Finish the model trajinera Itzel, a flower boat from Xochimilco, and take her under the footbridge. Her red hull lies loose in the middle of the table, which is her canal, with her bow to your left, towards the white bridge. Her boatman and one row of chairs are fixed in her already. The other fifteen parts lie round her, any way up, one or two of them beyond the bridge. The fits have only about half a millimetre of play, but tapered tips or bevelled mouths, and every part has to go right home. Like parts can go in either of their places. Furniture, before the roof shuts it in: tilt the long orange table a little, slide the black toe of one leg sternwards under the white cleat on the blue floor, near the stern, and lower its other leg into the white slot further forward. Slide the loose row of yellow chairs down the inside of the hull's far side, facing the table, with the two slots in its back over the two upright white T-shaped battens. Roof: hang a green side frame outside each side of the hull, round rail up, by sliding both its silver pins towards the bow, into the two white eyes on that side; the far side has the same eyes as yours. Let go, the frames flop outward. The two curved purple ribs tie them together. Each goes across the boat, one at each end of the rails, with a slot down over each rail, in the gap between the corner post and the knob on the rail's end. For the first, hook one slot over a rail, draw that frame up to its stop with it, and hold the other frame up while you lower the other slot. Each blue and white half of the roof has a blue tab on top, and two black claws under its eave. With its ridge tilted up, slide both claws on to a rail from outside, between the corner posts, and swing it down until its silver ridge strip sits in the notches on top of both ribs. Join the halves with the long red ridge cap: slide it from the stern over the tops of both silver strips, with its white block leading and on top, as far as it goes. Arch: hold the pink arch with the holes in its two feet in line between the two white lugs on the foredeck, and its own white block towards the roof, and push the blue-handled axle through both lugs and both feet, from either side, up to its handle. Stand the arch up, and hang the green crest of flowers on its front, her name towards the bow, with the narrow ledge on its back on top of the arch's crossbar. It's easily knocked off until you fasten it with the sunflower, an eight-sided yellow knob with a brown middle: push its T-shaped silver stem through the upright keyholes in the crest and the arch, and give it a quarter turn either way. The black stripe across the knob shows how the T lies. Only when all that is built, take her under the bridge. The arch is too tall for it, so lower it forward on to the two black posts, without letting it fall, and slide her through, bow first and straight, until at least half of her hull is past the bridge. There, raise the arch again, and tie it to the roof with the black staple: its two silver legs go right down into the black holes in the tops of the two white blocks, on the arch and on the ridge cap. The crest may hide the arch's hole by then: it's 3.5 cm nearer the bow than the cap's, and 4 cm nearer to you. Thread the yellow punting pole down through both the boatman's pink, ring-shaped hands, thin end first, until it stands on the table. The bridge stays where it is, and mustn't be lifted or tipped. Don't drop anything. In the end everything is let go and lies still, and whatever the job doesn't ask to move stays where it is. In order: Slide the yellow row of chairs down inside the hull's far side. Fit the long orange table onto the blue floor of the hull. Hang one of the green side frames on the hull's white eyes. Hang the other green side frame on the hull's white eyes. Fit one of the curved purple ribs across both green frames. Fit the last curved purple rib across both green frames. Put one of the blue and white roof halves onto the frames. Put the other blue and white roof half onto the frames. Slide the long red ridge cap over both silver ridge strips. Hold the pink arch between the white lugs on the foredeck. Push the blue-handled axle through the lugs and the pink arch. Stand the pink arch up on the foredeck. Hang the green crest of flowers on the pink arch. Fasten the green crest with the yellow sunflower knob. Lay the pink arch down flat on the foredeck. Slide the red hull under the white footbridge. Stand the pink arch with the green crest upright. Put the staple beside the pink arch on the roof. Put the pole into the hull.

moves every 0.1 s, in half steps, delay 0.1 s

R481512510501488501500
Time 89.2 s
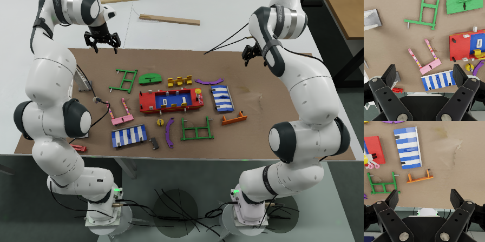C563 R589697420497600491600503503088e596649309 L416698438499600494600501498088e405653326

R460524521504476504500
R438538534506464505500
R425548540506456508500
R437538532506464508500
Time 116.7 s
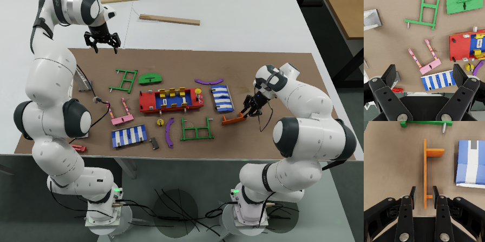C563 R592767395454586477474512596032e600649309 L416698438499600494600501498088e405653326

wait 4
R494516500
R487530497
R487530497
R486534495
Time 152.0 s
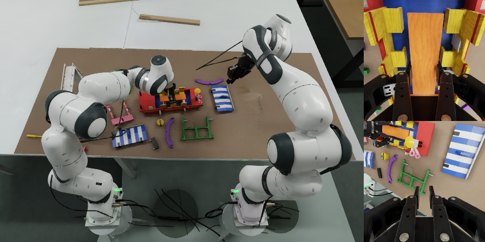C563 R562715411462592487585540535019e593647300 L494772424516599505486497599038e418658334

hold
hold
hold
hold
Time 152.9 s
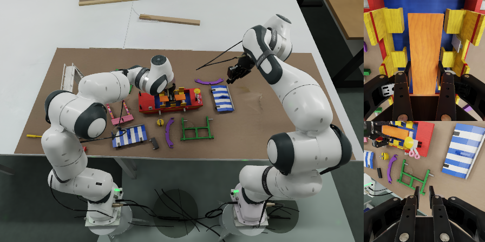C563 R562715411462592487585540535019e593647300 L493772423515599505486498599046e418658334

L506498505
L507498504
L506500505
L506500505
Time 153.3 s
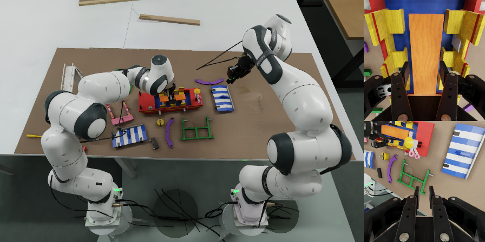C563 R562715411462592488585540535019e593647300 L493772423515599505486497599050e418658333

L505502507
L504502504
L503502503
L500486500
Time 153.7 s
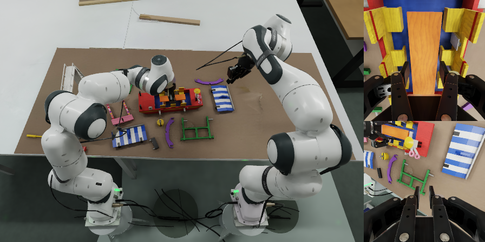C563 R562715411462592488585540535019e593647300 L494771424515599506486496599050e418658333

L497470497
L491450495
L487434491497500500500
L475426462496514502500
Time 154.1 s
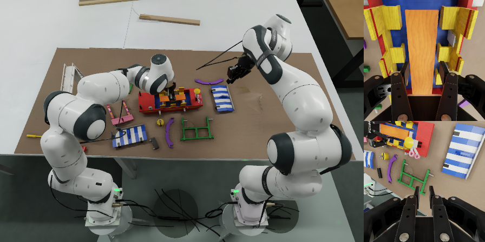C563 R562715411462592487585540535019e593647300 L494768424516598508486494599050e417657331

L465422437496528502500
L459430416496540502500
L456442402495546503500
L462460413495538503500
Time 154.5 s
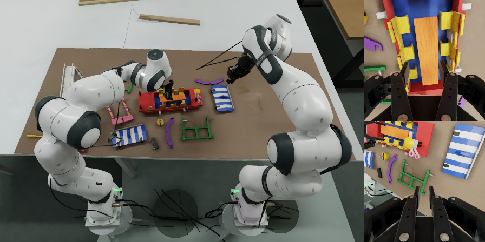C563 R562715411462592487585540535019e593647300 L490758419515599506499494600050e416653322

L472468408497540503500
L480472402497544503500
L492474391497550503500
L502474387497554503500
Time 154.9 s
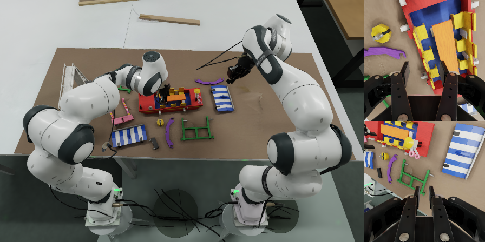C563 R562715411462592487585540535019e593647300 L486753408513599504520493598050e414649311

L517478387497556503495
L528482386497556503495
L525490415496540502495
L530494417496538502500
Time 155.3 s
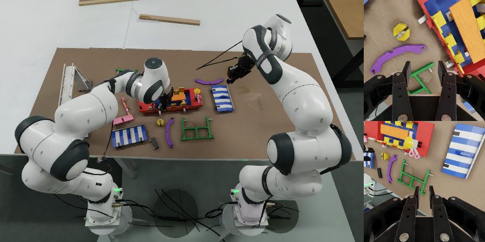C563 R562715411462592487585540535019e593647300 L488750394511599502545493589046e413648300

L536496417496542502500
L535498427494536500500
L545500422494538500500
L550502419496542502500
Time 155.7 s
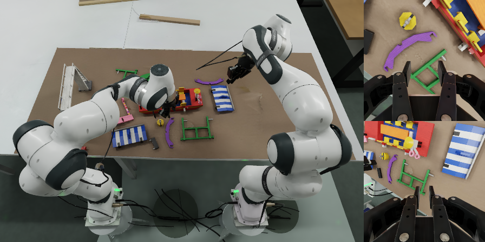C563 R562715411462592487585540535019e593647300 L493749385509600501560494579045e413647296

L541502432494536500500
L547506432495540503500
L552508432495544503500
L564516437496550504495
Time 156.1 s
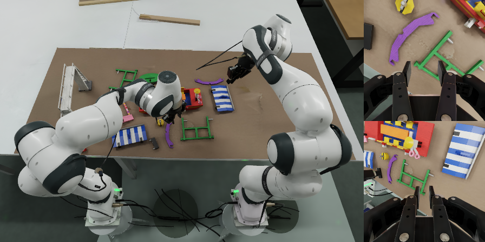C563 R562715411462592487585540535019e593647300 L499750376507600501574494567045e414647294

L573524445496554504495
L580538464496556507493
L588546485495558506500
L595556507493556505500
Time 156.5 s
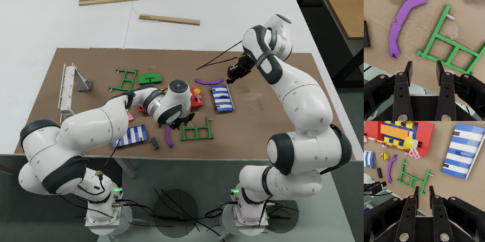C563 R562715411462592487585540535019e593647300 L507753368503600501589496546040e416648297

L600564519493554502500
L586556520492542501500
L581558521492536501500
L572554518492532501500
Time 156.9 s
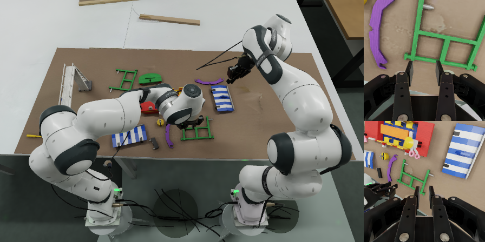C563 R562715411462592487585540535019e593647300 L517761370500600501597500524039e421650310

L566548516493530499500
L556536509493522499500
L544532507494516498500
L536528505494512498500
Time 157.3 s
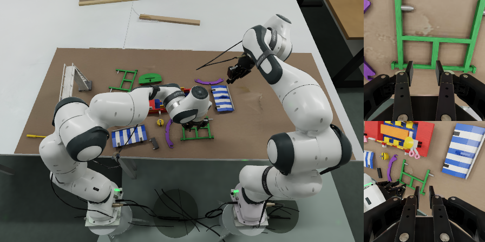C563 R562715411462592487585540535019e593647300 L523768371499600501599501512039e426654319

L530528505494510498500
L526524504494508498500
L523518504494506498500
L521516503494504498500
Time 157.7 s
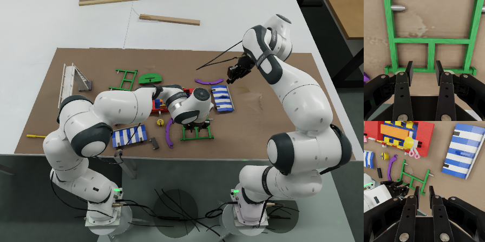C563 R562715411462592487585540535019e593647300 L524772372499600500600501509039e427656323

L520516504497504497500
L519520503
L517520505
L516516503
